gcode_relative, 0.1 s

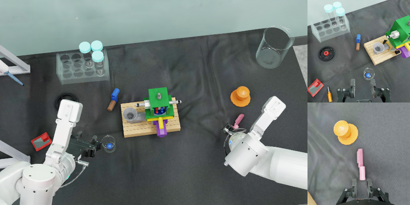R 470 -208 50, 53 -17 -83, -66 -70 -28, 21. L 446 203 174, 66 -27 -71, -38 -93 0, 32. Camera 86 69 1083, 44 -5 -90, -11 -99 0

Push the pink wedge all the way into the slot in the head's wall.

T1 G91 G1 X1.0 Y-1.1 Z-1.9 A-0.1 B0.1 C0.1 S22.8
T2 G91 G1 X0.0 Y0.0 Z0.0 A0.0 B0.0 C0.0 S32.5
